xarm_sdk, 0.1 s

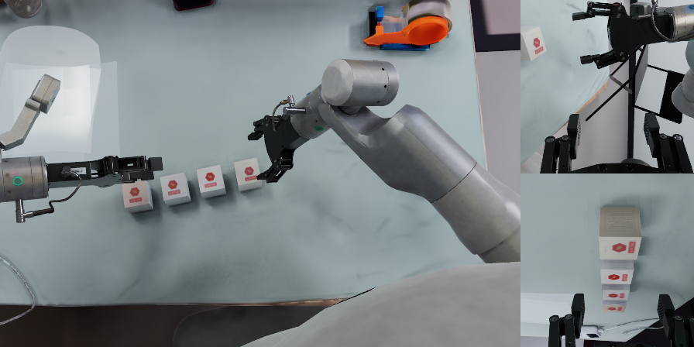R 405 -10 125, 0 49 -87, -100 -1 0, 62. L 385 161 228, -1 -93 -38, -11 -37 92, 54. Camera 137 48 985, 27 -6 -96, -21 -98 0
right.set_servo_cartesian([404.7, -10.5, 124.8, -179.7, 29.5, -89.5])
right.set_gripper_position(765)
left.set_servo_cartesian([385.0, 161.4, 227.8, 112.3, -5.7, -3.0])
left.set_gripper_position(661)

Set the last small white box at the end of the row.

finish()
